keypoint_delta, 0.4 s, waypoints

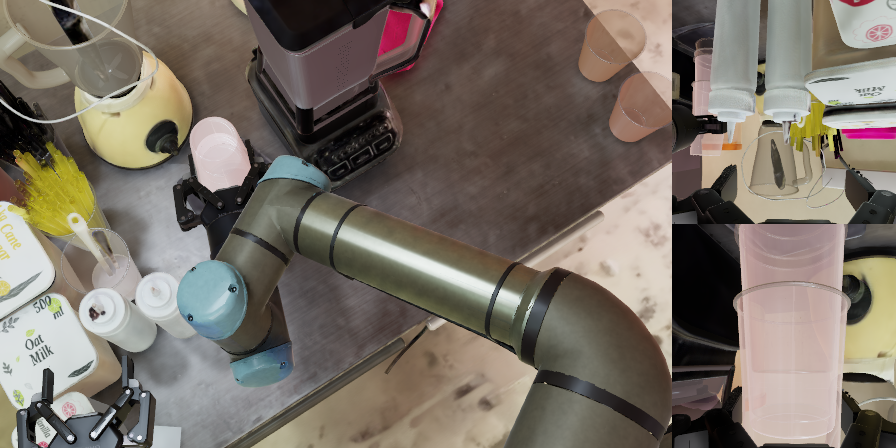R -157 1029 397, -24 22 95, -97 0 -24, 75. L -289 952 104, -14 23 96, -99 1 -14, 87. Camera 1218, 0 96 28, 100 0 0

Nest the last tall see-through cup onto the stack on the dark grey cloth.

R499505499513501504488501498 L500500500496500500505500501
